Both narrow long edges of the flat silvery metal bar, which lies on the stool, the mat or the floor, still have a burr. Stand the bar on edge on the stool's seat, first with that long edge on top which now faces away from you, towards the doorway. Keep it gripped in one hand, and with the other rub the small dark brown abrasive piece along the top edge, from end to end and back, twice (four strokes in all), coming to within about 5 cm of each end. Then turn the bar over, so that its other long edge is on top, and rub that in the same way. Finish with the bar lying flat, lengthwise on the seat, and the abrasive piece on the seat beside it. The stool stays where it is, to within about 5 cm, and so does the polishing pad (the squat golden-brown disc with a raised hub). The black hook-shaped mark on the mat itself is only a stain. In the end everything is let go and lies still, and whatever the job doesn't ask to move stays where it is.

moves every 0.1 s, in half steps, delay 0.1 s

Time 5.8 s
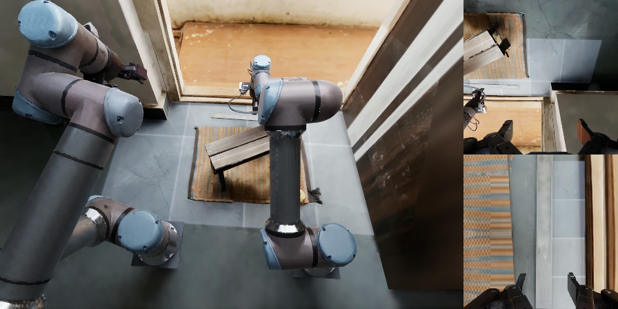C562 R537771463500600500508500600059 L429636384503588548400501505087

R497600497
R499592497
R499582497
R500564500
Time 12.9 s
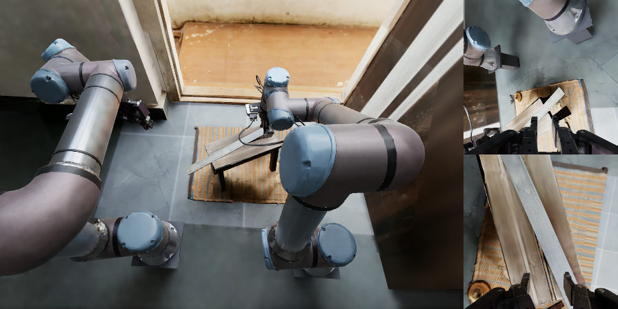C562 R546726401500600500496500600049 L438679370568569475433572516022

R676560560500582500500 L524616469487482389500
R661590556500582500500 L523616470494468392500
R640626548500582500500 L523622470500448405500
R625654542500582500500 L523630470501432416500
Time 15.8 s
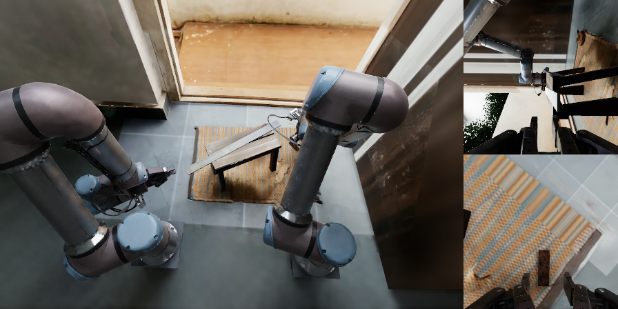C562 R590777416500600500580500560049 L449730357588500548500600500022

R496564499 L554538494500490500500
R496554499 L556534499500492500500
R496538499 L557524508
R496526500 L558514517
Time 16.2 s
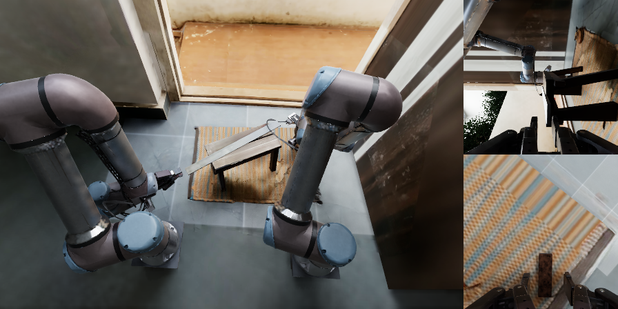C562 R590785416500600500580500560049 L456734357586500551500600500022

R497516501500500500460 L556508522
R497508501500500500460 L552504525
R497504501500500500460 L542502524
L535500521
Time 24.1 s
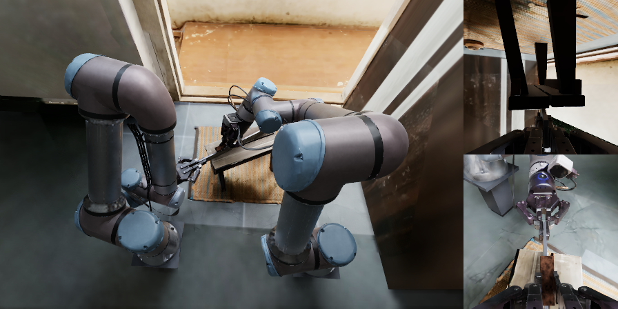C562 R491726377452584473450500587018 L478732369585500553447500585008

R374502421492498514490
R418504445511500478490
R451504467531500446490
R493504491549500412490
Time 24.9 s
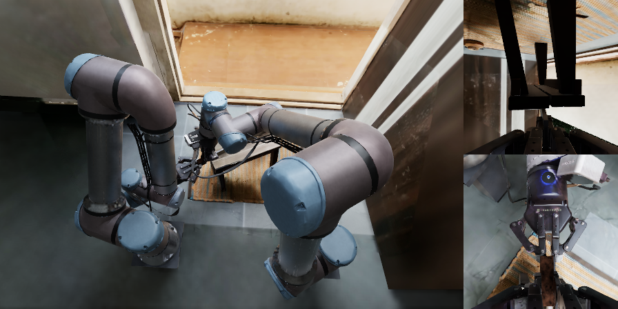C562 R481727370492599494450501586018 L478732369585500553447500585008

R626496577522502468490
R646498587514500476490
R663502592511502478490
R671504595510500480490
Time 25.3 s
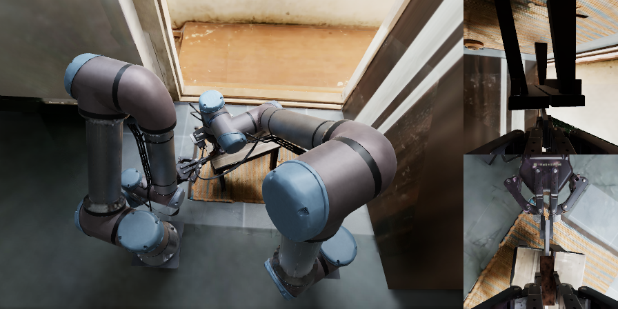C562 R496726380505600503450500587018 L478732369585500553447500585008

R675504596509500482490
R676504597509500482490
R678504598509500482490
R678504598509500482490
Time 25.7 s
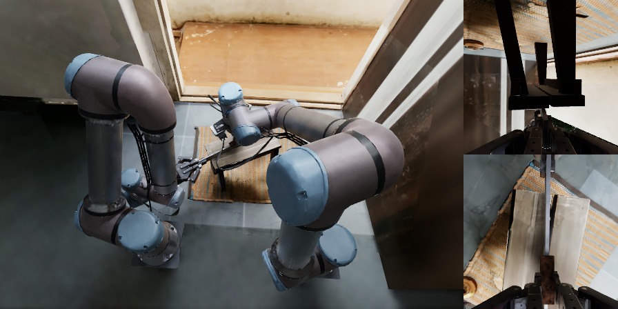C562 R517726392512599507450500587018 L478732369585500553447500585008

R680504599509500482490
R678506598509500482490
R680506599509500482490
R678508598509500482490
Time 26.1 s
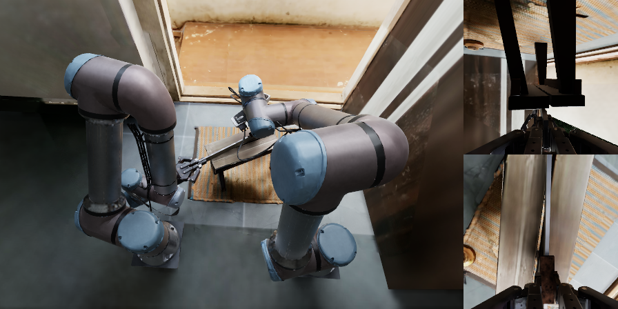C562 R538726404519597512450500587018 L478732369585500553447500585008

R680506599509500482490
R671506595509500482490
R662506591509500482490
R633506575509500482490
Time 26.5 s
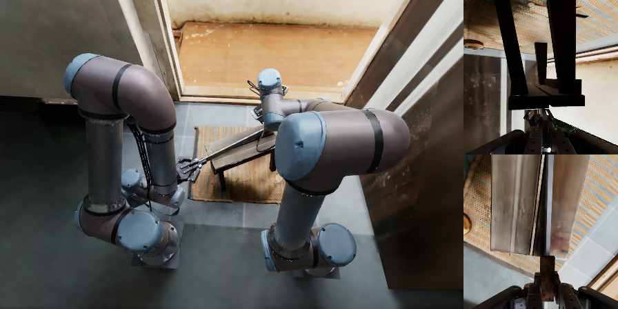C562 R559727416527595516450500587018 L478732369585500553447500585008

R609506561509500482490
R574504541508500486490
R546504525506500491490
R525504512
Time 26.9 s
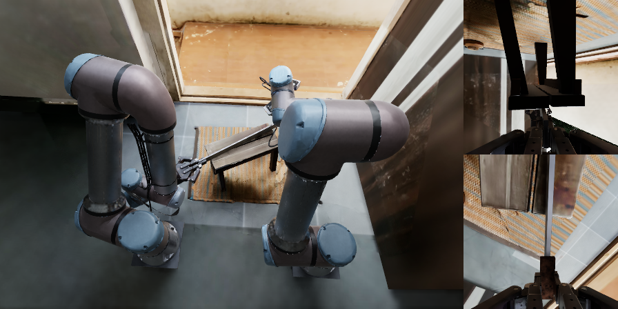C562 R571727423533592519450500587018 L478732369585500553447500585008

R511504504
R506504502
R503504499
R501504498
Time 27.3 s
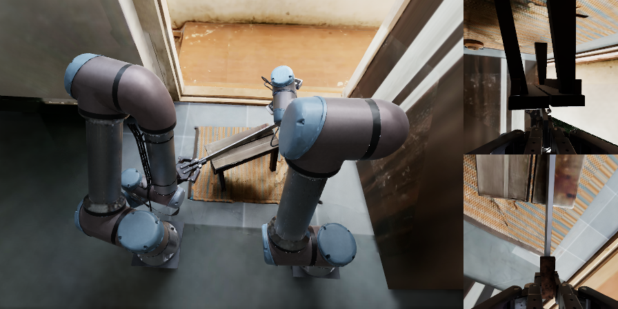C562 R573727424533592520450499587018 L478732369585500553447500585008

R499504497
R499504497
R499504497
R499504497
R498504499
R498504499
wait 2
R491502494484500524490
R483500489470500548490
R465498479457500573490
R453492472449500589490
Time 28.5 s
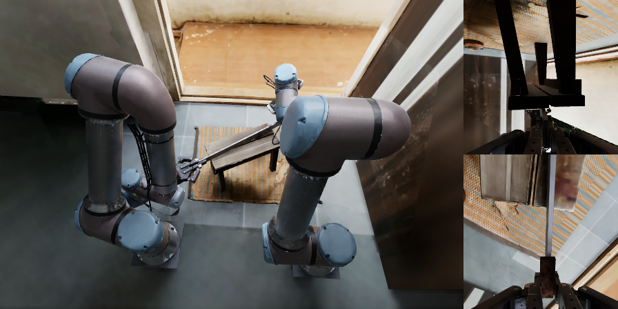C562 R572728423523597513450501586018 L478732369585500553447500585008

R431490462459500576490
R416490451467502560490
R391492439477502540490
R370492428484502528490
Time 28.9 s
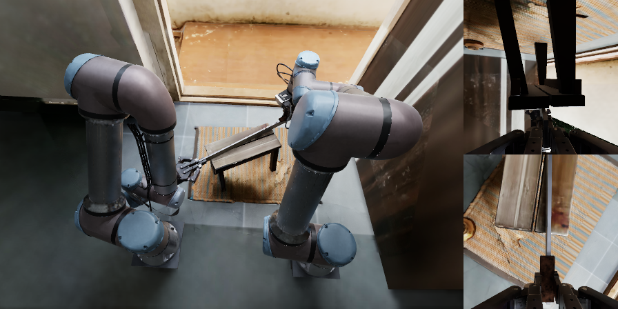C562 R563728418492600495450500587018 L478732369585500553447500585008

R352492417489500522490
R337496406490500520490
R331496401491500518490
R327496400491500516490
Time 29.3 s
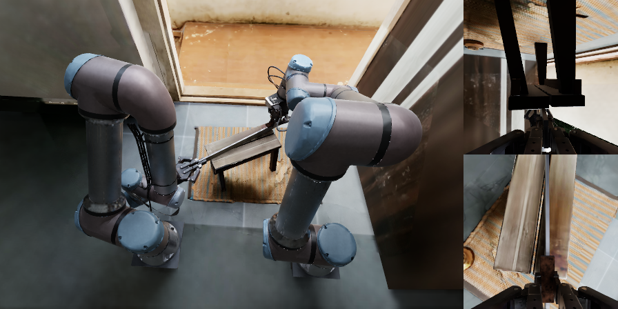C562 R546727408483598491450500587018 L478732369585500553447500585008

R325496399491500516490
R325496399491500516490
R325496399491500516490
R325498399491500516490
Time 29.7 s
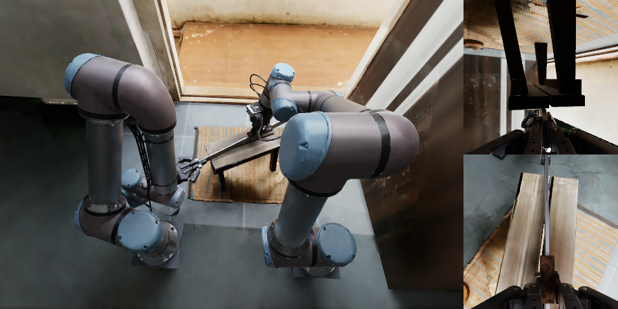C562 R525727396477596487450500587019 L478732369585500553447500585008

R326498397491500516490
R324498396491500516490
R324496396491500516490
R324496396490500515490
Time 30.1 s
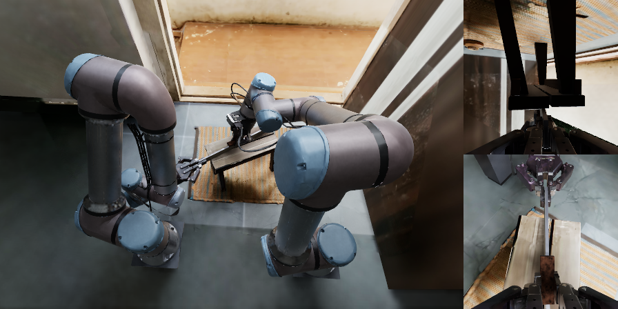C562 R504727384471594484450500587018 L478732369585500553447500585008

R332496402490500515490
R341498408489500517490
R367500423491500518490
R392500437491498518490
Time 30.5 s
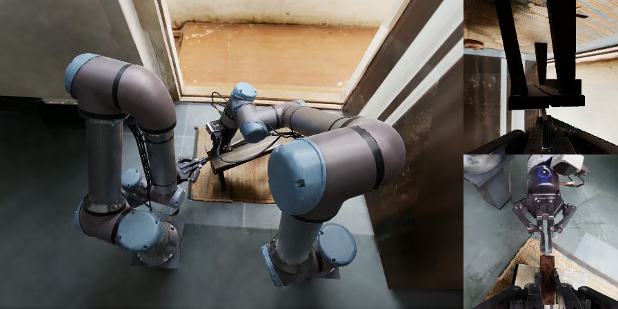C562 R484726372465591480450500587018 L478732369585500553447500585008

R430500459512500481490
R460500475531500446490
R498500499550500414490
R527496519562500394490
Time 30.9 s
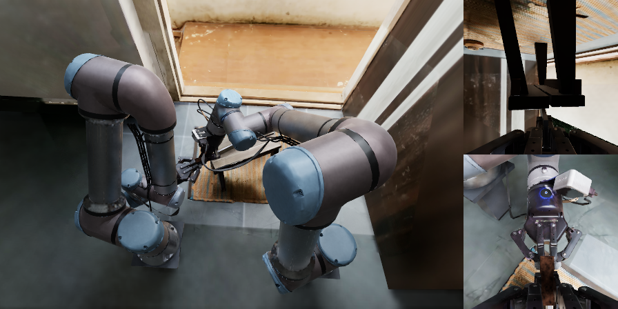C562 R476727367475596484450501587018 L478732369585500553447500585008

R554492537553500411490
R575490550541500435490
R601490565527500459490
R626494577517500474490
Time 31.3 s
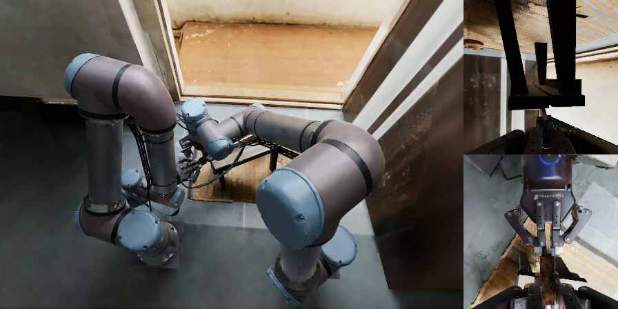C562 R483727372510599505450500587018 L478732369585500553447500585008

R648498588511500483490
R662498596510500487490
R671500599507500488490
R676500599507500488490
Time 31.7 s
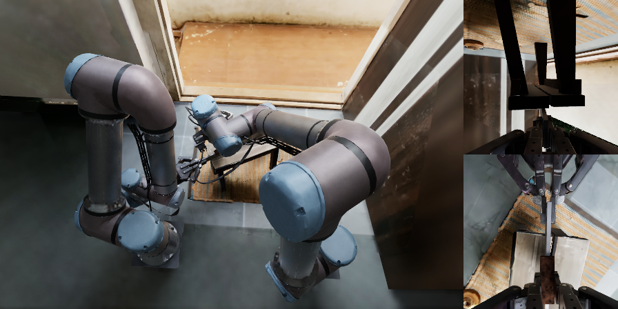C562 R501727382517598510450500587019 L478732369585500553447500585008

R678500600507500488490
R678500600506500490490
R679500601506500490490
R679500602506500490490
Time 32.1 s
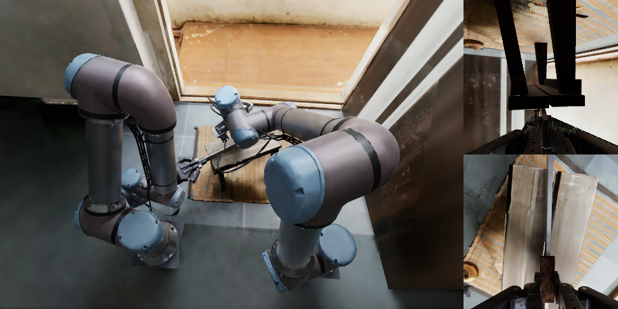C562 R522727394522597513450500587018 L478732369585500553447500585008

R679500602506500490490
R679502601506500490490
R679502601506500490490
R679502601506500490490
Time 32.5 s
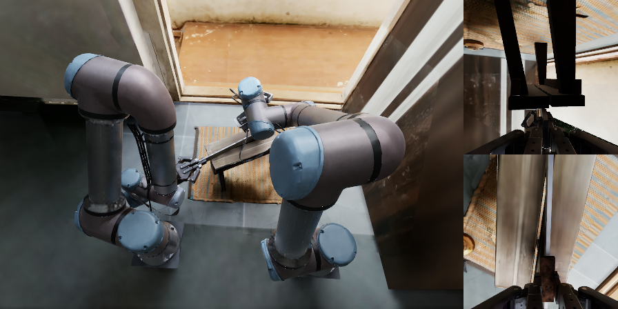C562 R543727407526595515450500587018 L478732369585500553447500585008

R672500598506500490490
R663500594507500488490
R635500578507500488490
R610500564507500488490
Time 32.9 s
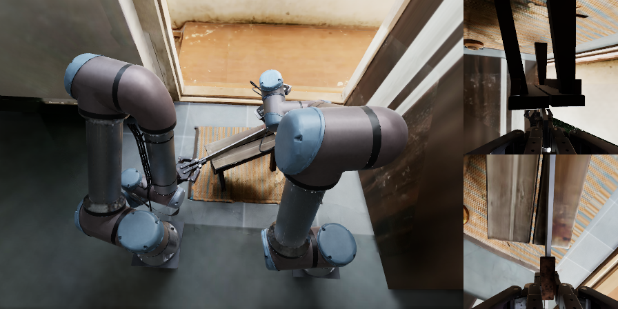C562 R564727418530594518450500587018 L478732369585500553447500585008

R575500543504500491490
R547500528502500494490
R526500515
R514500508
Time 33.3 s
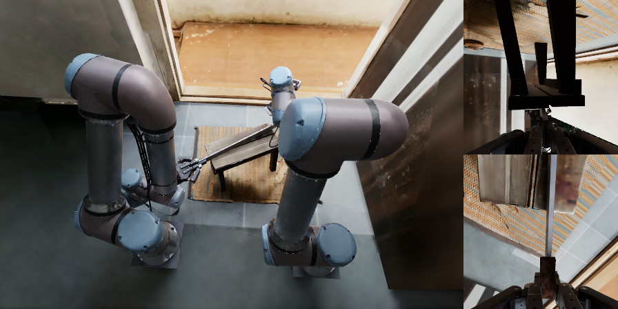C562 R572728423533592519450500587018 L478732369585500553447500585008

R507500505
R503500503
hold
hold
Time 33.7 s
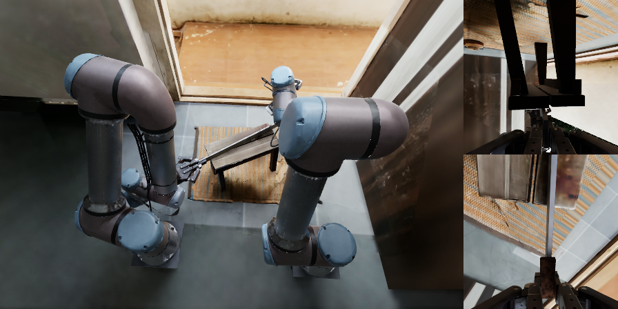C562 R573728424534592519450500587018 L478732369585500553447500585008

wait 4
R500494500499500504490
R500488500498500506490
R493480501492498514490 L500500500491500494492
R488470504488498519490 L500500500481500488492
R478470506485496526490 L500500500456500471492
R469472507481494531490 L500500500431500457492
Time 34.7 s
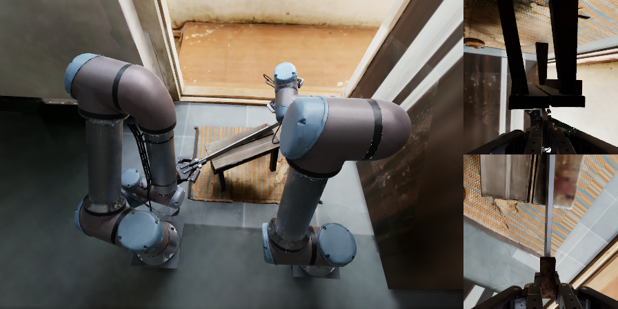C562 R572726424528595516449500586018 L478732369585500553447506585008

R463476507479494535490 L500500500406500440492
R458480507479492537490 L500500500388500431492
R457482506479492537490 L502500501376500422492
R457484506479492535490 L502500501369500419492
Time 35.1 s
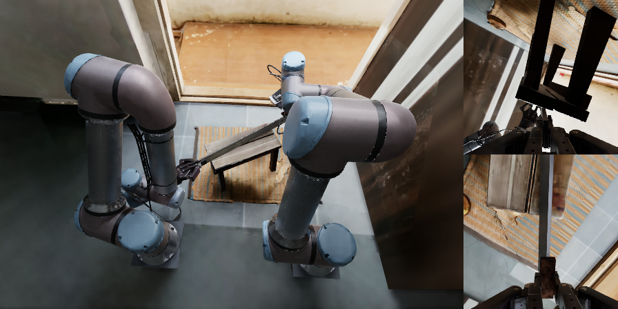C562 R568723425514599508447500585018 L478732369585500553455551573008

R464488505482494529490 L502500501366500416492
R471492503485496522490 L502500501364500415492
R481496503490498515490 L501500503364500415492
R488498502494498509490 L501500503362500414492
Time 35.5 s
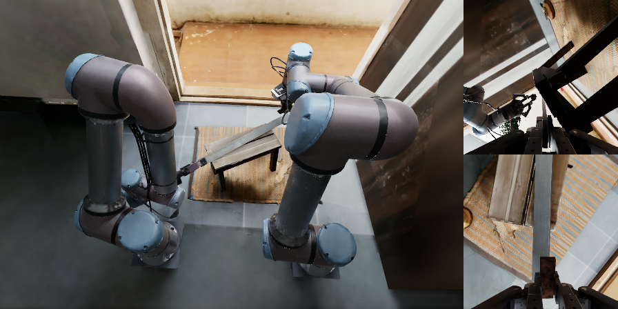C562 R564722426502600501445500583018 L478732369585500553481593530008

R493498501 L499502502362500414492
L499502502362500414492
L500500500364500415492
L500502500364500415492
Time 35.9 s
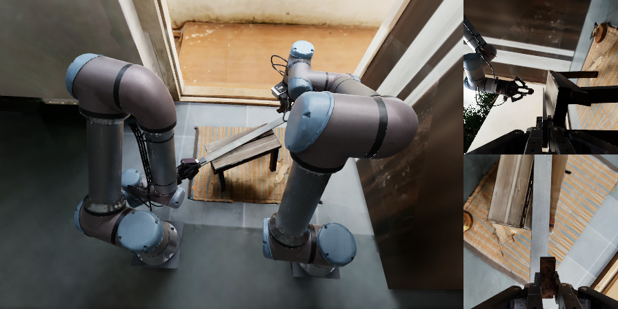C562 R563722426500600500444500583018 L478732369585500553516595473008

L500500500364500415492
L500500500362500414492
L500500500369500419492
L500502500374500423492
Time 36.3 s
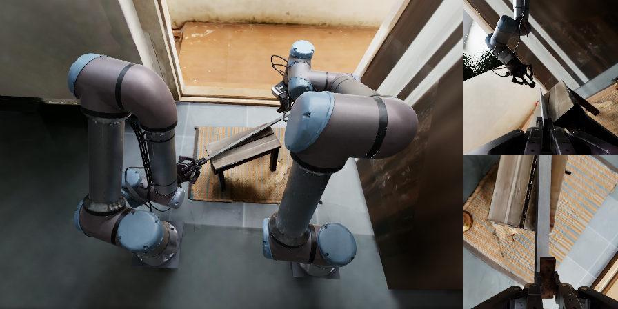C562 R563722426500600500444500583018 L478732369585500552544554429008

L500502500398500437492
L500502500419500450492
L500500500446500467492
L500500500469500481492
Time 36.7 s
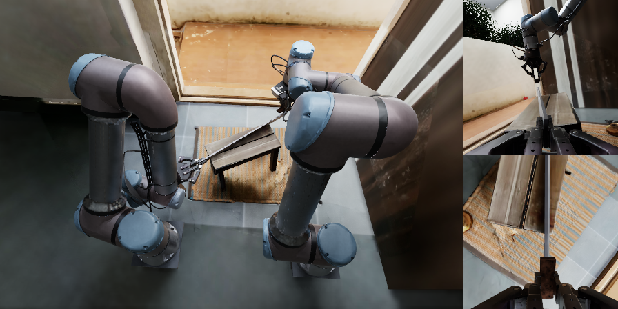C562 R563722426500600500444500583018 L478732369585500552552509415008

L500500500483500489492
L500500500491500494492
hold
hold
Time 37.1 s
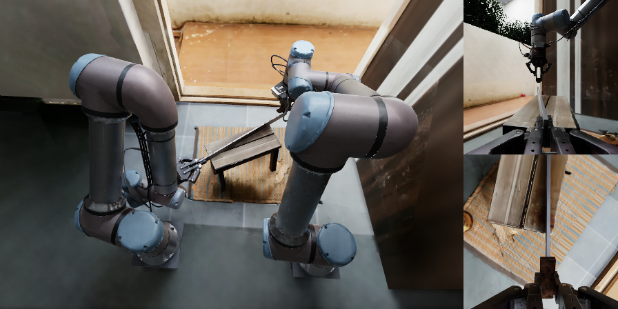C562 R563722426500600500444500583018 L478732369585500552552500415008

hold
hold
R499508504
R494518509499498502490
R493528506
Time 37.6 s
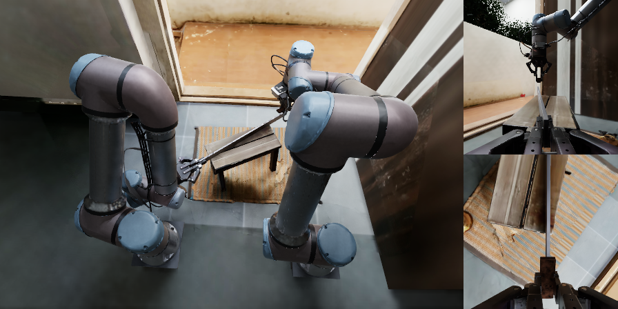C562 R563722426500600500444500583018 L478732369585500552552500415008

R493536506497498503490
R493532501
R492528499
R476518486494500509490
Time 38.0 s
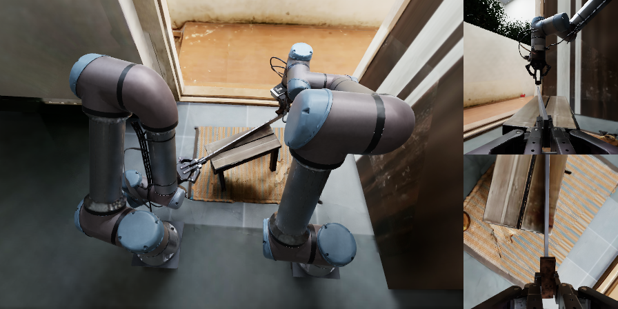C562 R562725426499600499444500583018 L478732369585500552552500415008

R461512473493500512490
R424508448490500515490
R391504423488500519490
R357502401486500518490
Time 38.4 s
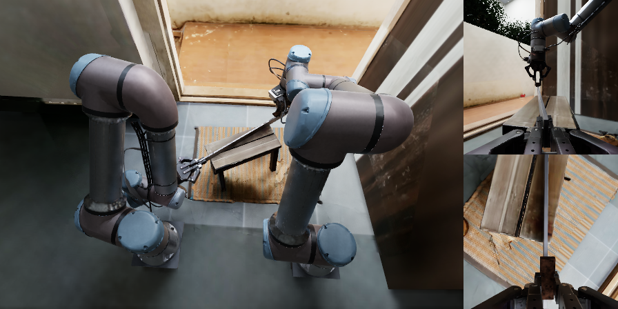C562 R556727423494600496444500583018 L478732369585500552552500415008

R333500385485500520490
R320500375485500520490
R312500368485500520490
R308500366485500520490
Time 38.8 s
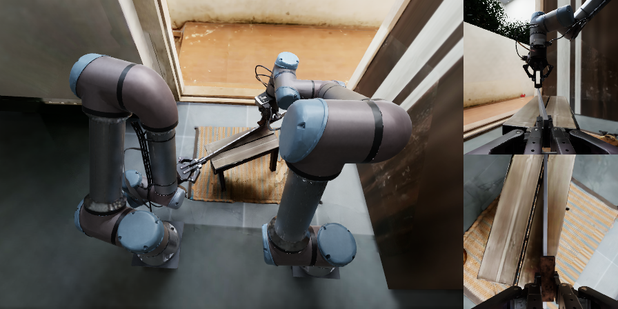C562 R536727409486599491444500583018 L478732369585500552552500415008

R307500364485500520490
R305498363485500520490
R305498363485500520490
R305498363488500519490
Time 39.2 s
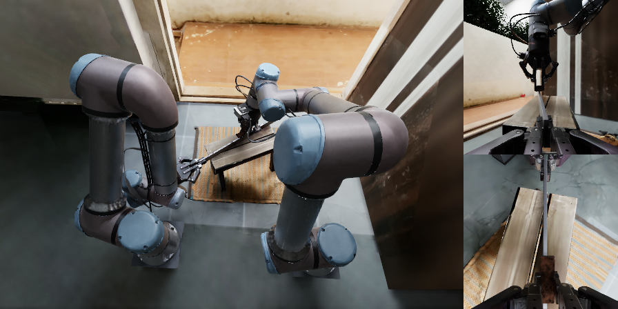C562 R512727393478596485444500583019 L478732369585500552552500415008

R305498363488500519490
R316498369488500519490
R324498375485500520490
R354500396485500520490
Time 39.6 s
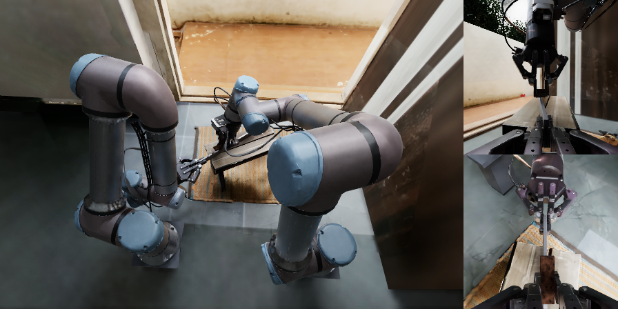C562 R489727378470593480444500583019 L478732369585500552552500415008

R381500415485500520490
R424502443508500486490
R457502468532500453490
R498502495554500420490
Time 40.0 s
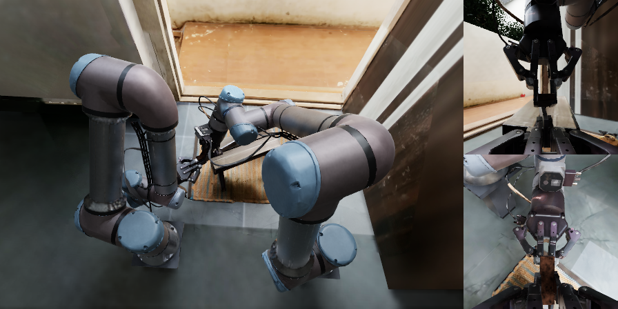C562 R476727368469593478444500583018 L478732369585500552552500415008

R525498519568500400490
R553492541560502416490
R572492557546502439490
R599492575531500461490
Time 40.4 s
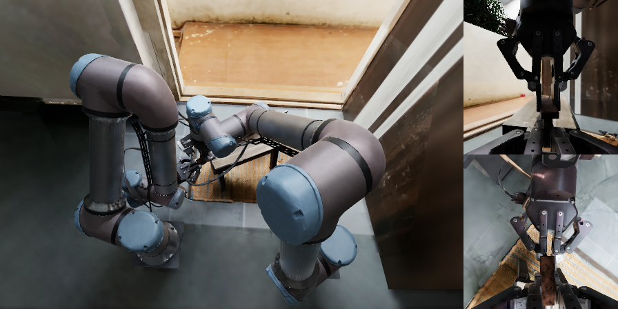C562 R480727370505600502444501583018 L478732369585500552552500415008

R622496588519500475490
R643500599513500484490
R657500607510500487490
R665500610509500489490
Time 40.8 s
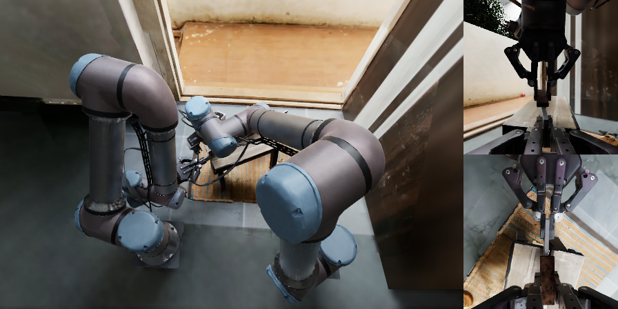C562 R495727381515598511444500583018 L478732369585500552552500415008

R669500611506500490490
R672500613506500490490
R672502613506500490490
R672502613506500490490
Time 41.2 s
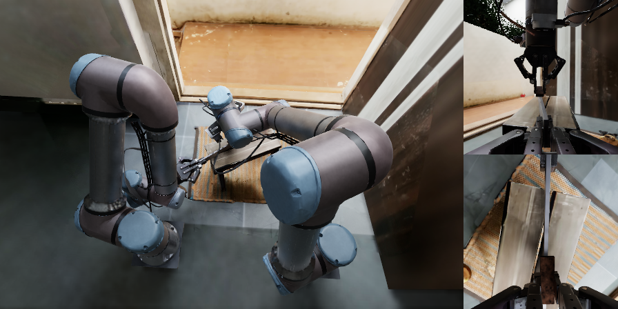C562 R515727395520597514444500583019 L478732369585500552552500415008

R672504613506500490490
R672504613506500490490
R674504614506502490490
R674504614506502490490
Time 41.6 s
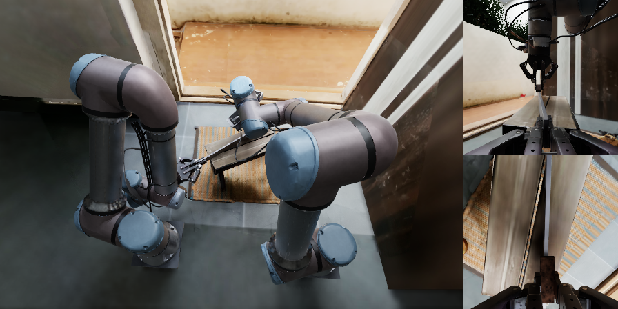C562 R535727409524596516443500582018 L478732369585500552552500415008

R673502615506502490490
R666504608506500490490
R657504602507500488490
R632502586507500488490
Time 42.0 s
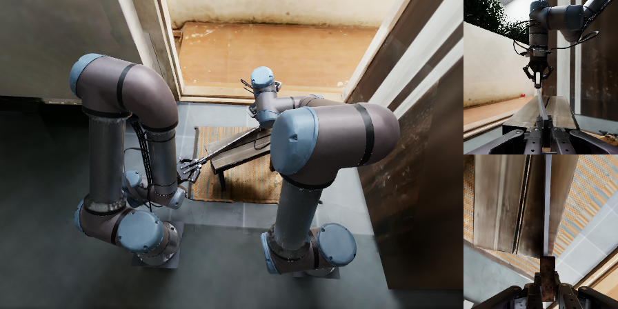C562 R555727422528594519444500583018 L478732369585500552552500415008

R608502569507500488490
R574502547506500491490
R546502530504500495490
R526502517
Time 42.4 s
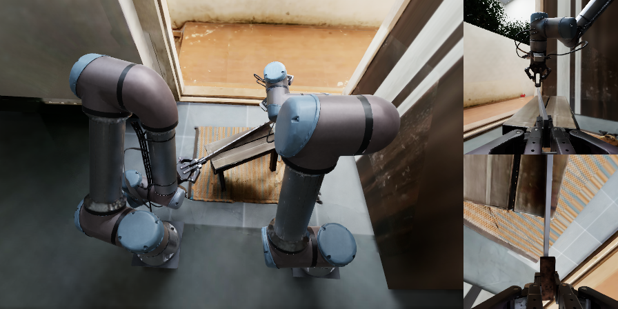C562 R567727430532592522444500583018 L478732369585500552552500415008

R514502508
R507502503
R504502501
hold
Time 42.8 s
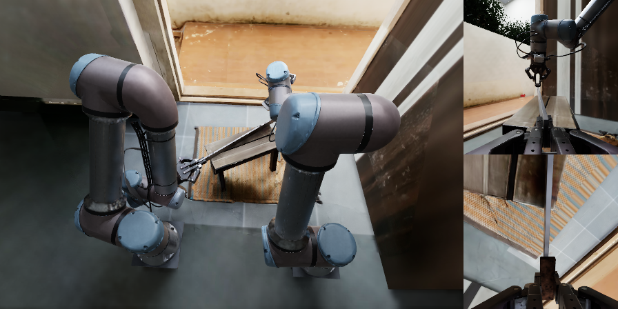C562 R568727431532592522444500583018 L478732369585500552552500415008

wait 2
R494500493482500523490
R486498488466500547490
R467496476453500569490
R451492465443500583490
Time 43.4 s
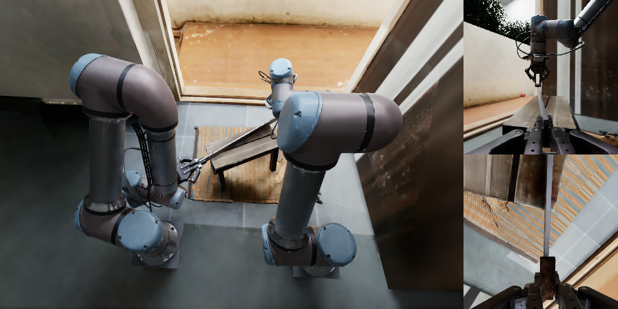C562 R567728430521597514443501582018 L478732369585500552552500415008

R432488455454502572490
R417488445465502555490
R394492427475502540490
R375494415482500527490
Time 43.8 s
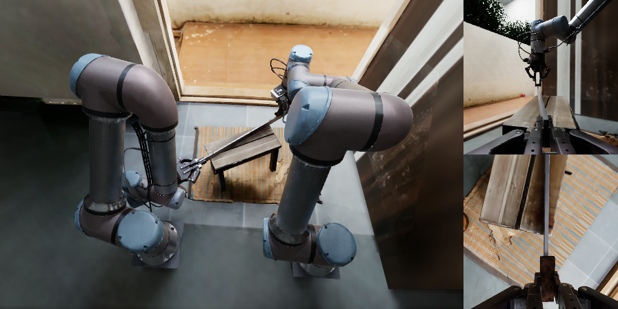C562 R559728425493600495444500583018 L478732369585500552552500415008

R356494403487500521490
R343496393488500519490
R336496388489500517490
R333496385489500517490
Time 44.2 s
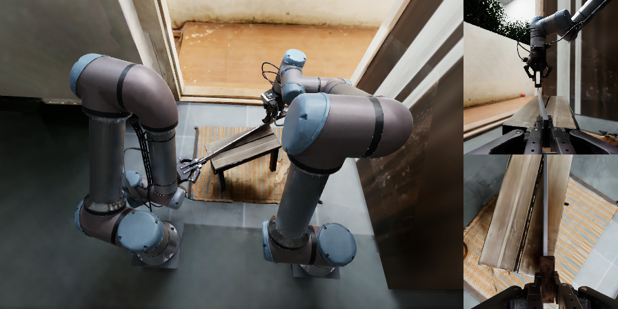C562 R542727413484598490444500583018 L478732369585500552552500415008

R332496382489500517490
R332496382490500515490
R332496382490500515490
R332496382490500515490
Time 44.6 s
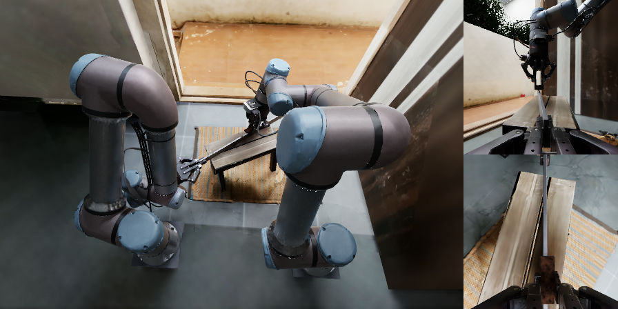C562 R522727400478596485444500583019 L478732369585500552552500415008

R332498382490500515490
R332498382489500517490
R332498382489498517490
R332496382489498517490
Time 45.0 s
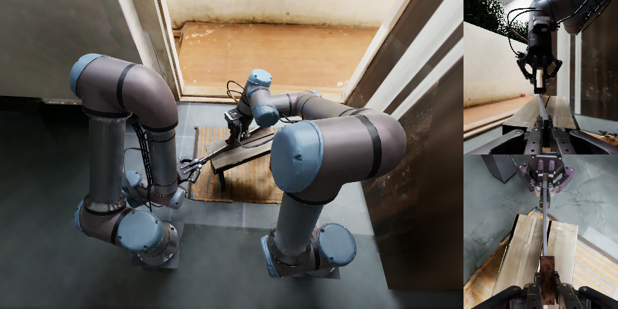C562 R502727386471594481444500583019 L478732369585500552552500415008

R340496388489498517490
R347496393490500515490
R374498410490500515490
R396500426488500514490
